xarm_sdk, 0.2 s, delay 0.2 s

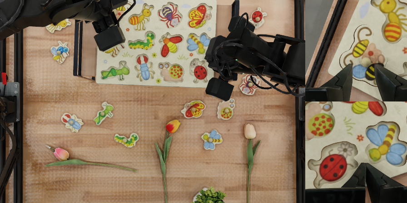R 119 -128 164, 19 52 -83, 94 -34 0, 0. L 236 121 179, 24 -25 -94, -91 -39 -13, 26. Camera 3 5 871, 1 1 -100, 0 -100 -1
right.set_servo_cartesian([119.2, -127.8, 164.2, 179.7, -33.7, 70.2])
right.set_gripper_position(0)
left.set_servo_cartesian([235.7, 120.8, 179.1, -172.4, -18.6, -69.4])
left.set_gripper_position(269)

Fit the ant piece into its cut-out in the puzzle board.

right.set_servo_cartesian([119.2, -127.7, 164.3, 179.7, -33.8, 70.2])
left.set_servo_cartesian([248.5, 187.9, 216.5, -171.2, -18.6, -79.0])
left.set_gripper_position(275)
